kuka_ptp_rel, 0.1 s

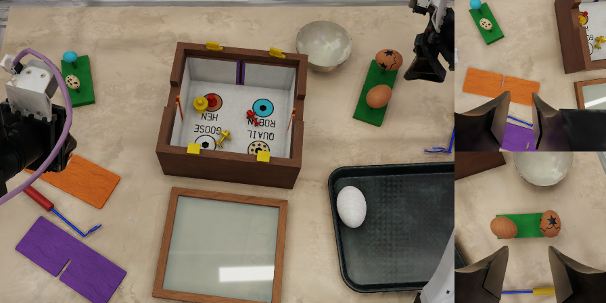R joints -15 137 138 -81 -43 -78, 493 -354 142, 30 61 -73, 91 -42 1, 57. L joints -2 62 54 -33 11 9, 309 269 202, 74 -21 -64, -27 -96 0, 30. Camera 0 2 855, 40 0 -92, -1 -100 0

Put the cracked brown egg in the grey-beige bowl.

R: PTP_REL {A1 -0.46, A2 0.13, A3 -1.07, A4 2.09, A5 -1.07, A6 -0.85}
R: GRIP(58.0)
L: PTP_REL {A1 -0.01, A2 0.01, A3 0.00, A4 -0.07, A5 0.31, A6 0.08}
L: GRIP(29.8)
